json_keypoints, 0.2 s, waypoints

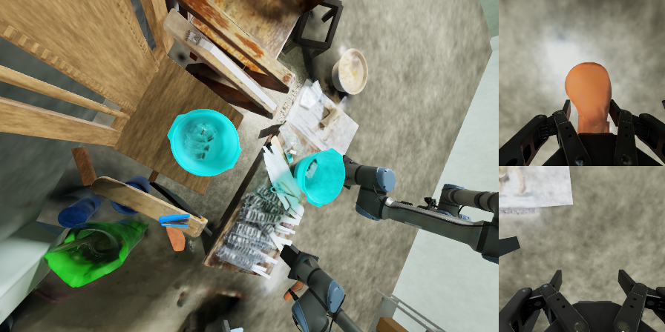R -511 -299 545, -3 4 -100, -99 11 3, 88. L -283 613 252, 0 0 -100, 87 -49 0, 61. Camera 928 -11 1202, -42 -7 -91, -80 -44 40
{"right": {"points": [-507.9, -303.6, 665.2, -457.8, -305.1, 543.6, -564.7, -293.2, 547.0]}, "left": {"points": [-282.9, 613.3, 372.4, -248.1, 593.4, 252.3, -318.6, 633.3, 252.6]}}

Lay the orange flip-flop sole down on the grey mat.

{"right": {"points": [-534.5, -239.7, 623.0, -483.5, -244.3, 501.9, -589.8, -228.0, 504.3]}, "left": {"points": [-341.2, 556.9, 373.9, -323.9, 547.3, 253.9, -359.3, 566.5, 254.0]}}
